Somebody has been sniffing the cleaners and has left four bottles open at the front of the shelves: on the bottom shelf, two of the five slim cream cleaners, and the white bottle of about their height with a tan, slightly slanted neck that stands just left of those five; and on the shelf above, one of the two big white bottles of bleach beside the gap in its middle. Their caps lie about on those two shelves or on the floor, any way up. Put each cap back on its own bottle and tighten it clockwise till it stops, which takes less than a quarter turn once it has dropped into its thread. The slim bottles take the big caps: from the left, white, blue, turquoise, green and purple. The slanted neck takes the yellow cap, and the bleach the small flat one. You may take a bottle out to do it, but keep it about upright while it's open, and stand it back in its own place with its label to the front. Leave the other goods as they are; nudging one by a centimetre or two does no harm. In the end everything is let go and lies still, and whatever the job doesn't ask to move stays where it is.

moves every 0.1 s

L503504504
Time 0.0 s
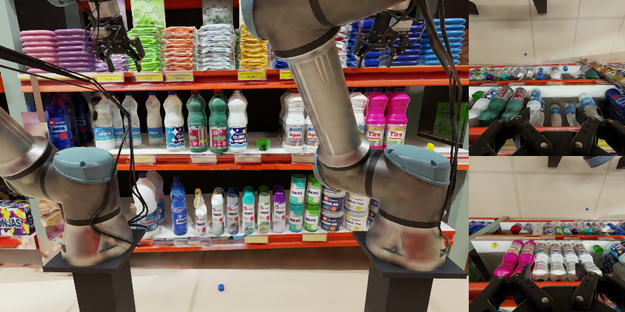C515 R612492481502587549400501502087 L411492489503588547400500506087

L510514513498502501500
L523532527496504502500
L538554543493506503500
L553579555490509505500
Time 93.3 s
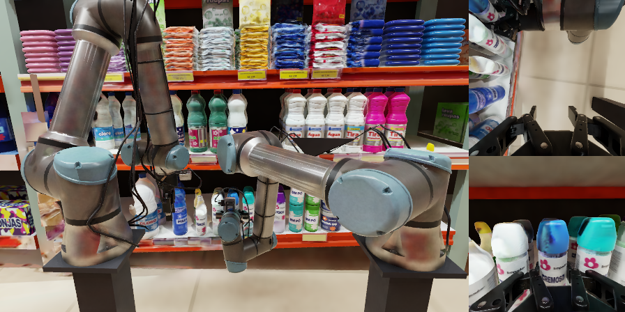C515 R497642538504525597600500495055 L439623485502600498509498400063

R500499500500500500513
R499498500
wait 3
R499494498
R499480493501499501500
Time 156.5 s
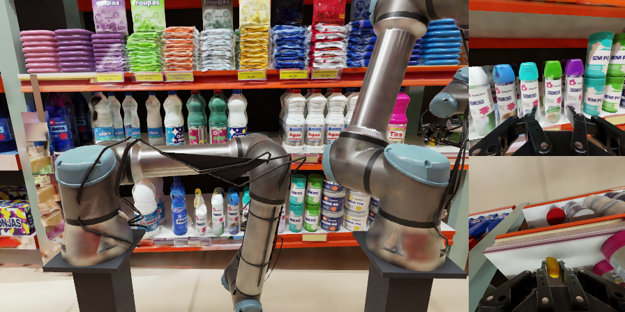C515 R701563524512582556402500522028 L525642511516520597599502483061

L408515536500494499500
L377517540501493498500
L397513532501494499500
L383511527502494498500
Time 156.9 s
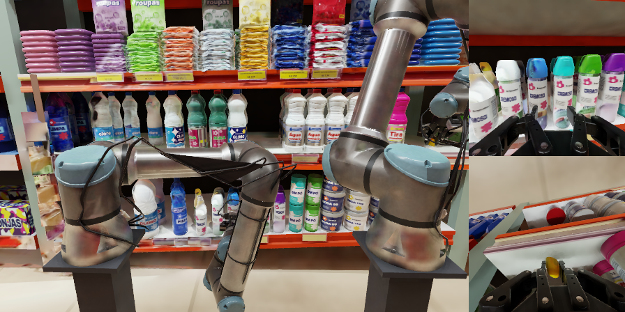C515 R701563524512582556402500522028 L501646520512520597599501488061

L377507520502494499500
L371504514503493499500
L398501508503495499500
L409499503503495499500
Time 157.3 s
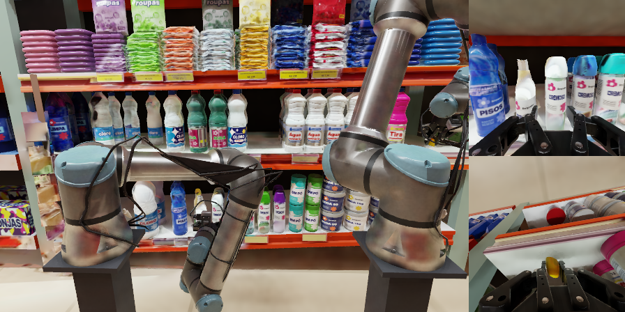C515 R701563524512582556402500522028 L473647524507518598600500493061

L432498500503497500500
L453498499502498500500
L471499499
L485499500
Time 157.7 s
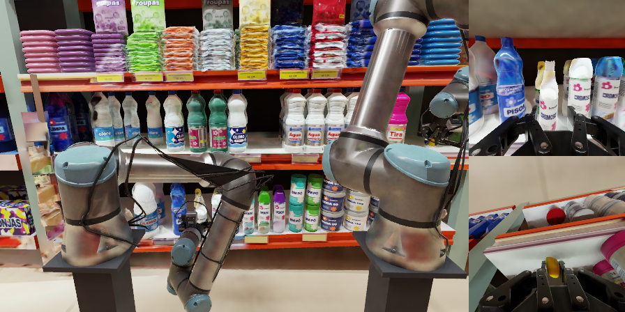C515 R701563524512582556402500522028 L460647524505516599600500495061

L493500500
L496500500
L498500500
hold
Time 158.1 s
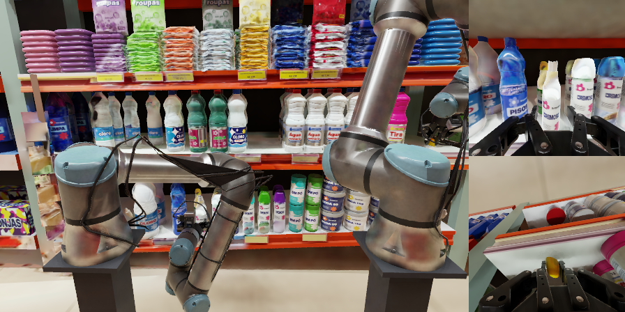C515 R701563524512582556402500522028 L459647524505516599600500495061

hold
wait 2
L501500501500500500505
L501500501500500500505
L501500501500500500505
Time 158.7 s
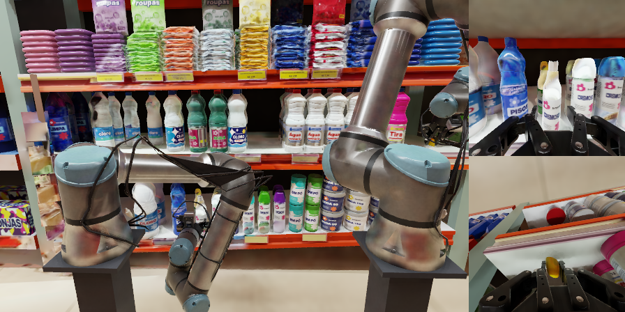C515 R701563524512582556402500522028 L459647524505516599600500495063

L501500500500500500505
hold
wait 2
L503502517
L505503551
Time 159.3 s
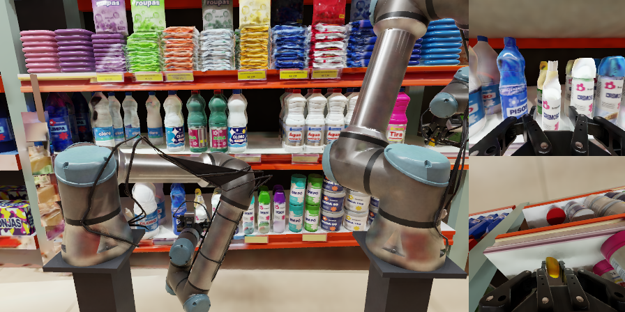C515 R701563524512582556402500522028 L459647525505516599600500495066

L504501570
L503500563
L501499546
L499499527
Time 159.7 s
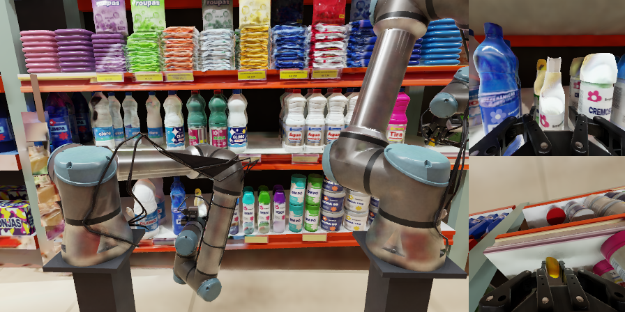C515 R701563524512582556402500522028 L461647539505516599600500495066

L499499514
L499500506
L499500503
hold
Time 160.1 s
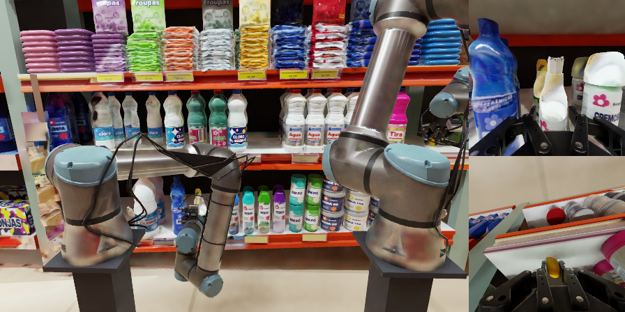C515 R701563524512582556402500522028 L460647542505516599600500495066

hold
hold
hold
L500500499500500500460
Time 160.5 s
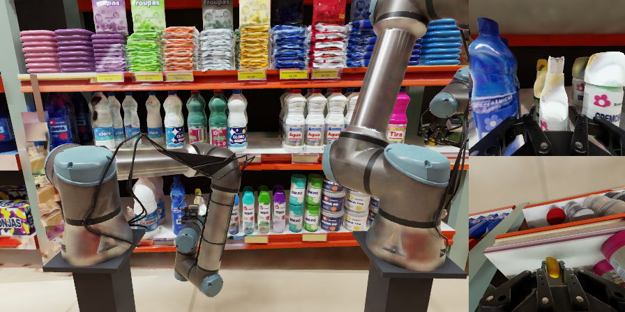C515 R701563524512582556402500522028 L460647542505516599600500495066

L500500499500500500460
L500499499500500500460
hold
L500492499500500500460
